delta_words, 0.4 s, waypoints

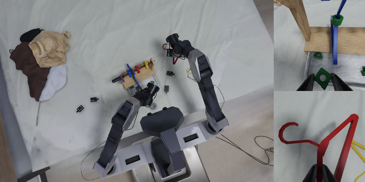R 252 1206 430, 6 98 18, 100 -4 -8, 9. L 9 1217 176, -28 88 39, 84 3 54, 29. Camera 1302, 0 99 15, 100 0 0

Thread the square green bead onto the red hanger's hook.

R left 34 up 106 near 38 tipaway 1 ccw 35 tipleft 8 close 9 L right 18 up 63 away 9 tipnear 5 cw 16 tipright 11 close 29
